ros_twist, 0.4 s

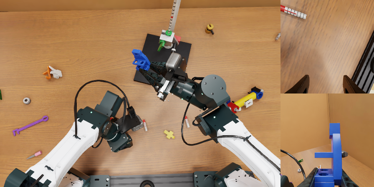R 306 20 343, 50 86 6, 86 -50 -5, 25. L 145 83 88, -17 -43 -89, -82 -43 37, 40. Camera 34 43 928, 32 -1 -95, -3 -100 0

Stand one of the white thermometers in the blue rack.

right_twist: {linear: {x: -0.003, y: 0.000, z: -0.009}, angular: {x: -0.01, y: 0.02, z: 0.00}}
right_gripper: {position: 0.000}
left_twist: {linear: {x: 0.003, y: -0.009, z: -0.018}, angular: {x: 0.24, y: -0.29, z: -0.59}}
left_gripper: {position: 0.040}
